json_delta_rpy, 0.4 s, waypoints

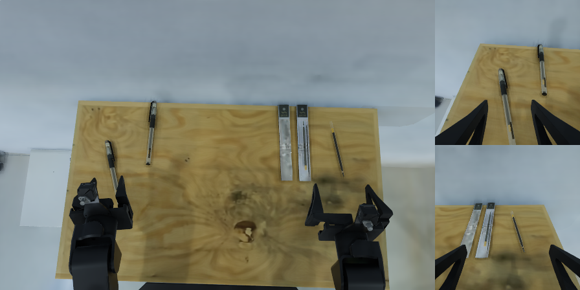R 443 -228 86, 93 1 -36, 1 -100 -1, 99. L 449 234 71, 85 9 -51, 10 -99 -1, 51. Camera 364 10 816, 22 1 -98, 2 -100 0

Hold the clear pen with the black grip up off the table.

{"left": {"position": {"x": 7.2, "y": 7.1, "z": -28.1}, "rotation": {"roll": -1.7, "pitch": 13.9, "yaw": 9.1}, "grip": 0.29}}
